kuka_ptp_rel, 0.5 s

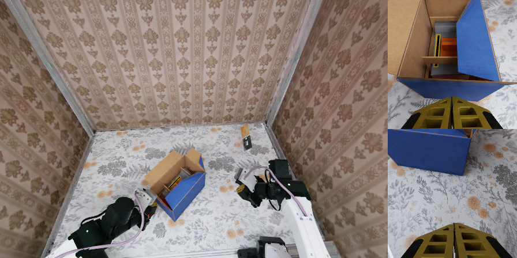R joints -8 55 49 -62 -39 -57, 207 -231 192, 38 58 -73, 84 -55 0, 0. L joints -49 41 29 -24 -5 -3, 184 114 170, 59 -55 -59, -68 -73 0, 0. Camera -89 -35 896, 67 -4 -74, -7 -100 -1

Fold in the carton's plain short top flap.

R: PTP_REL {A1 0.11, A2 0.03, A3 -0.18, A4 0.20, A5 -0.07, A6 0.17}
R: GRIP(0.5)
L: PTP_REL {A1 0.63, A2 15.34, A3 11.64, A4 -4.30, A5 1.16, A6 0.24}
